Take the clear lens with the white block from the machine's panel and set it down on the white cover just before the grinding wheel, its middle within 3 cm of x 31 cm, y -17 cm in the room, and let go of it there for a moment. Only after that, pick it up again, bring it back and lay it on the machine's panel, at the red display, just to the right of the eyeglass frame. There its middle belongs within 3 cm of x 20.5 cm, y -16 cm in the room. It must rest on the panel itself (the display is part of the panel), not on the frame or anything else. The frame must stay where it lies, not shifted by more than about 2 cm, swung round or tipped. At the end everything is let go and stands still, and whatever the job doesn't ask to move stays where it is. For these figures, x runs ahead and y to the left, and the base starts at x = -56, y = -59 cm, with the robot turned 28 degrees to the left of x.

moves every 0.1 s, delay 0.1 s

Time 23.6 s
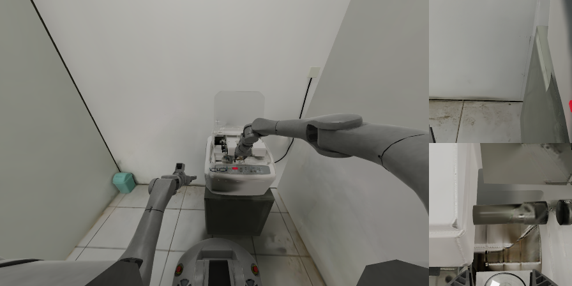C531 R546643429502586551600501495049e581548315 L451665403503565576600498498119e437605258 E500530

R503509498
R502509498
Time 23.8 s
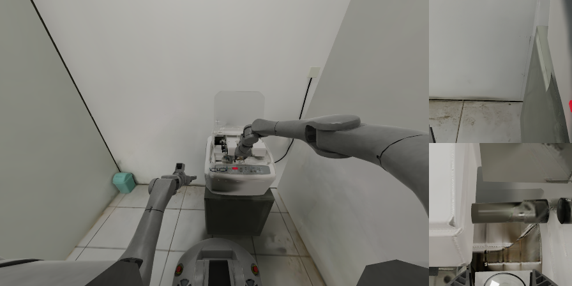C531 R547644429502586551600501495049e581548315 L451665403503565576600498498119e437605258 E500530

R502510497
R502508497
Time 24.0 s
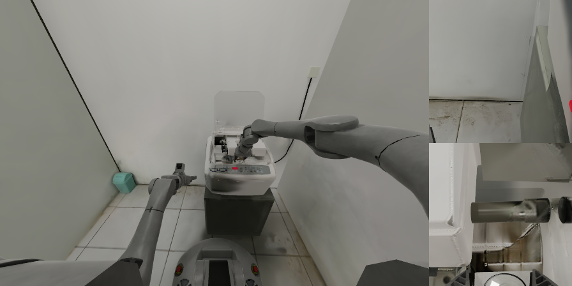C531 R547645429502586551600501495049e580549315 L451665403503565576600498498119e437605258 E500530

R503505498
R503504498
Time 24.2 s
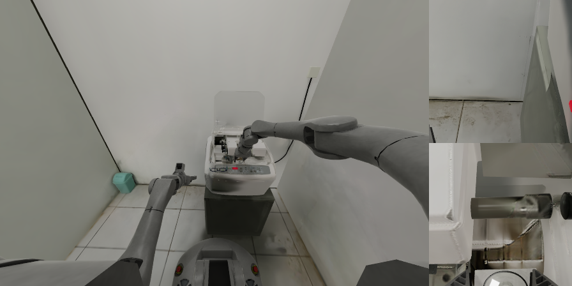C531 R546646429502586551600501495049e580549315 L451665403503565576600498498119e437605258 E500530

R503504498
R503504498
R503504498
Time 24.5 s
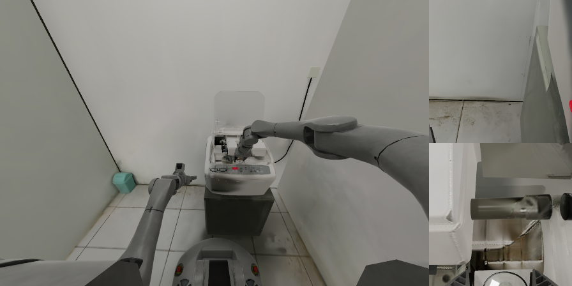C531 R547646429502586551600500495049e580549315 L451665403503565576600498498119e437605258 E500530

R501503498
R501502499
